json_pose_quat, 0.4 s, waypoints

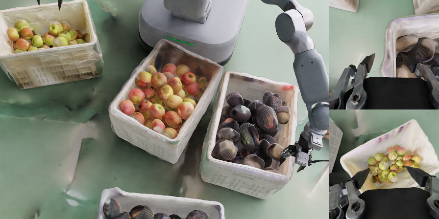R 235 -624 404, 39 -4 -92, 11 -99 9, 101. L 582 657 254, 35 -2 -94, -1 -100 2, 74. Camera 1193 262 1496, -48 -13 -86, -33 94 4
{"right": {"position": [0.235, -0.624, 0.404], "rotation": [0.032, 0.978, 0.064, 0.196], "gripper": 0.101}, "left": {"position": [0.582, 0.657, 0.254], "rotation": [0.009, 0.984, -0.004, 0.178], "gripper": 0.074}}

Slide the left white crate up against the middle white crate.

{"right": {"position": [0.235, -0.625, 0.405]}, "left": {"position": [0.584, 0.653, 0.255], "rotation": [0.012, 0.983, -0.005, 0.181], "gripper": 0.073}}
